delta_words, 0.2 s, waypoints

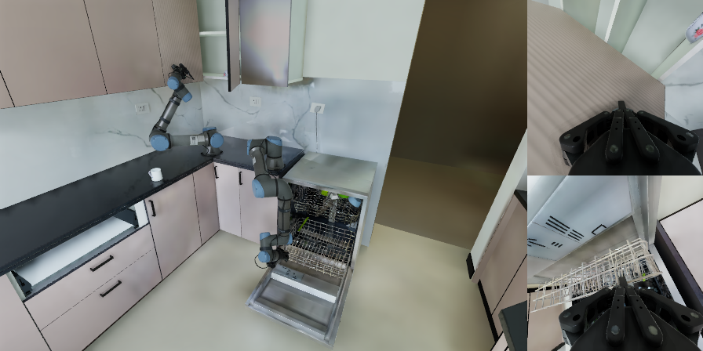R 178 1365 1482, 58 51 64, -60 -27 75, 1. L -639 122 2141, -7 -26 96, 60 76 25, 0. Camera 1652, 0 43 90, 100 0 0

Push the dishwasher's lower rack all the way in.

R right 8 up 1 away 16 tipaway 1 close 1 L right 0 tipaway 0 open 1
